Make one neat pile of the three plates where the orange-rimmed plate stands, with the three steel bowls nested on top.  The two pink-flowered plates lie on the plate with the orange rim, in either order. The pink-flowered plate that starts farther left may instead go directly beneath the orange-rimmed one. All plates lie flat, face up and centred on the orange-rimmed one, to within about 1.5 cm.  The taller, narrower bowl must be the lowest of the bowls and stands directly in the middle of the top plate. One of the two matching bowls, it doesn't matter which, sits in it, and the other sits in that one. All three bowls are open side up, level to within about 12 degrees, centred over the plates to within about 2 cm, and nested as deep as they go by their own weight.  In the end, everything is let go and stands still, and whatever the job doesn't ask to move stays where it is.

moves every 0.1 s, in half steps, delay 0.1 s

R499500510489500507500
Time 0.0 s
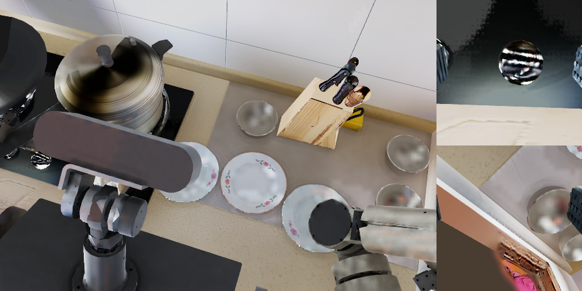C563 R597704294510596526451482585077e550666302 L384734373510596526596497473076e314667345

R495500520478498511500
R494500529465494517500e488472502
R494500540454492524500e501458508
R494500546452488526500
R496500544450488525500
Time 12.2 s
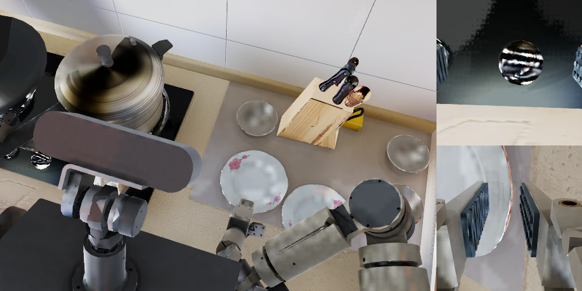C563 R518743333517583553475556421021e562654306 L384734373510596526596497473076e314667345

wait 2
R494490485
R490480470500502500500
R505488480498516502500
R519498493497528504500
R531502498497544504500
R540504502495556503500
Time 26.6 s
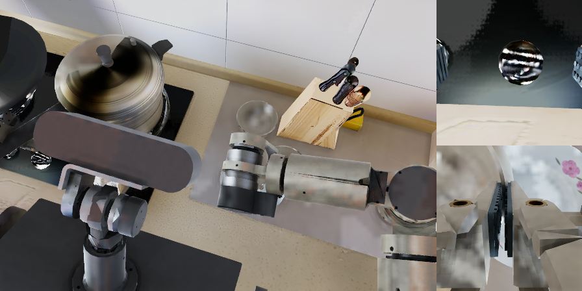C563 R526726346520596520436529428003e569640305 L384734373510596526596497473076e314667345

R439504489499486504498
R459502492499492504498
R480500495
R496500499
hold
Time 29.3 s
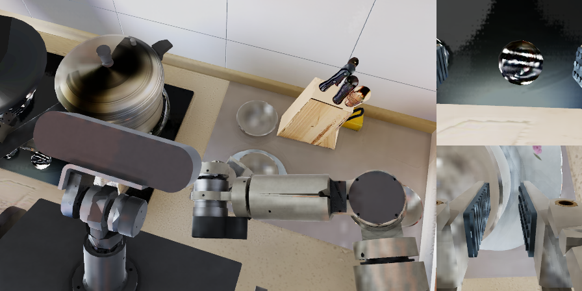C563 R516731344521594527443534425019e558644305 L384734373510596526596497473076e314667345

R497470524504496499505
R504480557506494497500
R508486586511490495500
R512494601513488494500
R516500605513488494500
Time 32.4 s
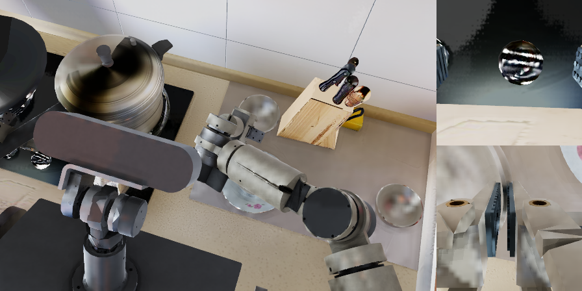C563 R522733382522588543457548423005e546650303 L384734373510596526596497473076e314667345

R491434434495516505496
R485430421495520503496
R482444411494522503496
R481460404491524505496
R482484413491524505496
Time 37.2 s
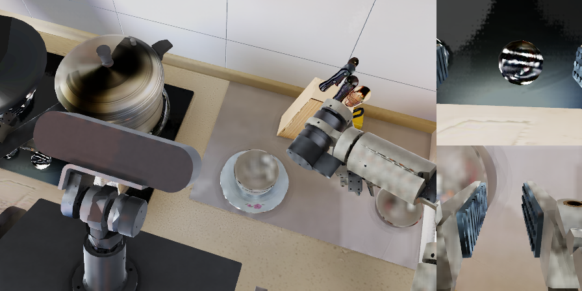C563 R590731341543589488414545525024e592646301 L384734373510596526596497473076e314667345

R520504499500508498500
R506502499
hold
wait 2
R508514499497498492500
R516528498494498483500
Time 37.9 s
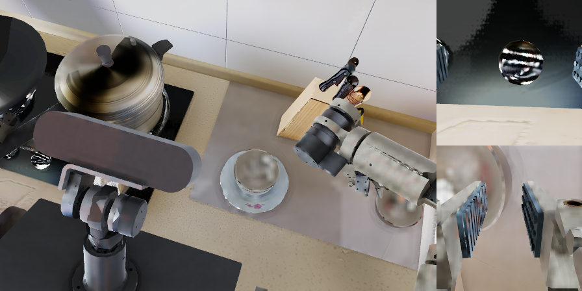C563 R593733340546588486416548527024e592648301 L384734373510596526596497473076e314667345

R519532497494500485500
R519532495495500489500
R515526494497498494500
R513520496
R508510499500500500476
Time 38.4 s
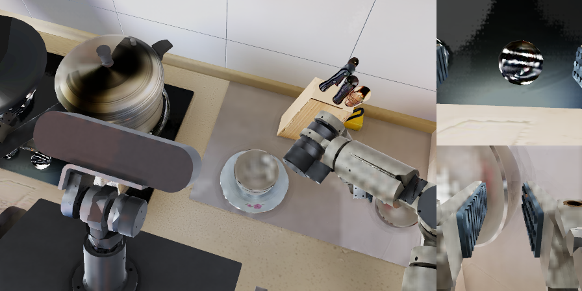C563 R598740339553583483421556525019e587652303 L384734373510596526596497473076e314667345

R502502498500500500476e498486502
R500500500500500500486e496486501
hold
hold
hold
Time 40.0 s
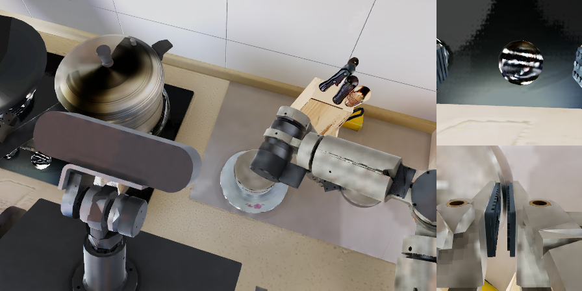C563 R566724343547588499412546488005e577639304 L384734373510596526596497473076e314667345

R391462511501460508496
R390466509501458508496
R388468507501460506496
R388474505501460506496
R388480505503458506496
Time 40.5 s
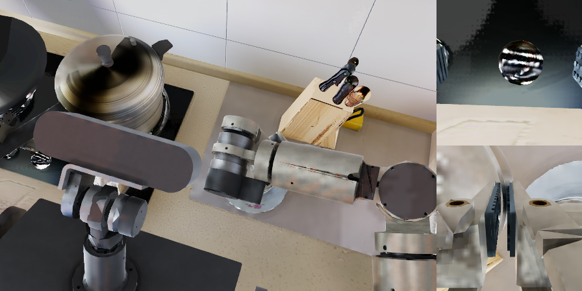C563 R536715345537591516420540455005e563634304 L384734373510596526596497473076e314667345

R400492504503462506496
R413504502499466506496
R439508500499476504496
R460508500499486504496
R480504499500492502496
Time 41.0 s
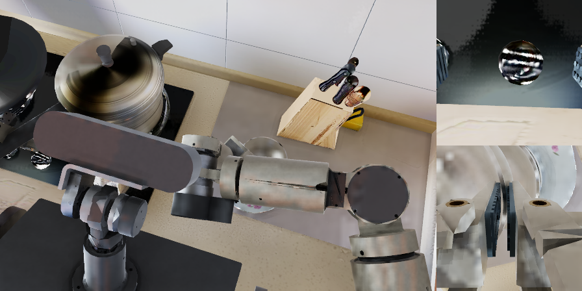C563 R516715346527593526433537436005e554634304 L384734373510596526596497473076e314667345

R496502499
hold
hold
hold
R500518500
R500538500
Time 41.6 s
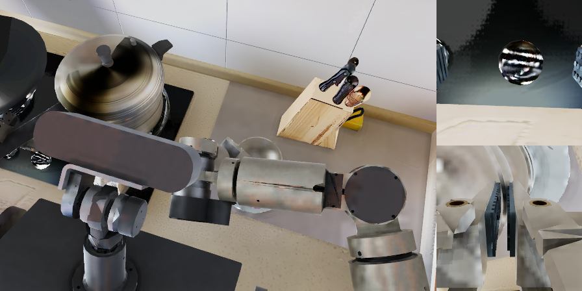C563 R516717346526593526434537435005e553635304 L384734373510596526596497473076e314667345

R500544498
R500542498
R500532498
R500520498
R500510500500502500516
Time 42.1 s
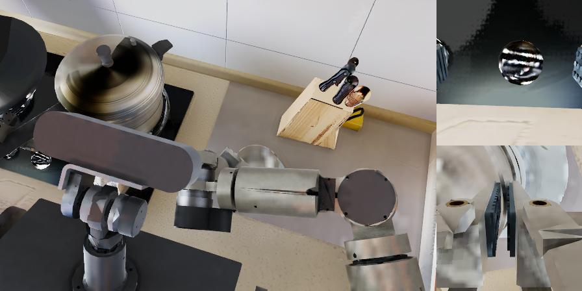C563 R516726346526593526434537435005e553640304 L384734373510596526596497473076e314667345

R500504500500502500516
R500500500500500500513
hold
hold
hold
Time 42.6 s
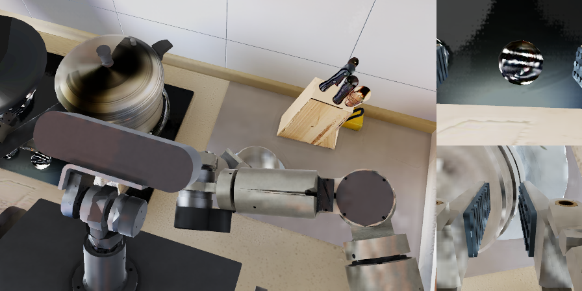C563 R515726345527593526433537435019e553639304 L384734373510596526596497473076e314667345

R495480495
R491460491
R509448509500500500540
R526444528500500500540
R541444540500500500540
R550448549500500500525
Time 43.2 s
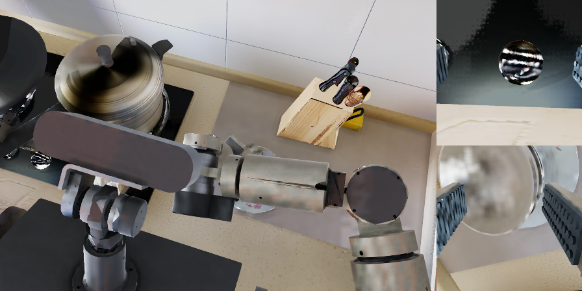C563 R520713350527593526434537435063e556634304 L384734373510596526596497473076e314667345

R543460540500502500512
R532468531
R514484516
R504496503
hold
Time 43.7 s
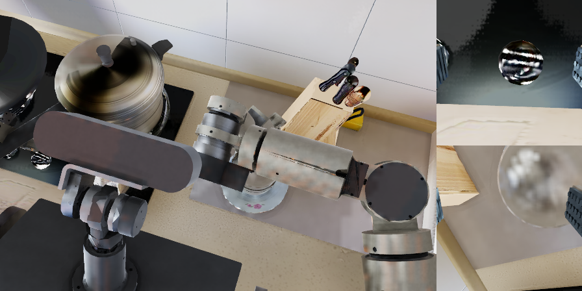C563 R527707357527593526433537435075e559631304 L384734373510596526596497473076e314667345

hold
hold
hold
hold
hold
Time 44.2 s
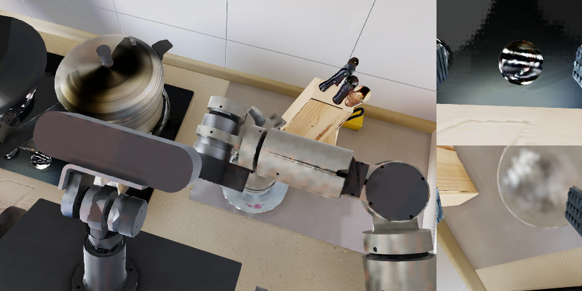C563 R527707357527593526433537435075e560631304 L384734373510596526596497473076e314667345

hold
hold
hold
hold
hold
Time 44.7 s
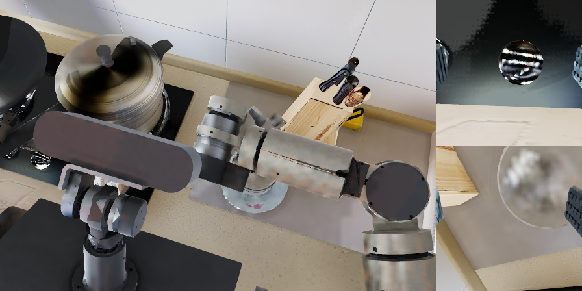C563 R527707357527593526433537435075e560631304 L384734373510596526596497473076e314667345

hold
hold
hold
hold
hold
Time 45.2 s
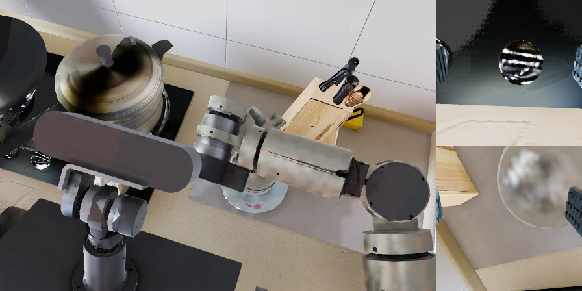C563 R527707357527593526433537435075e560631304 L384734373510596526596497473076e314667345

done
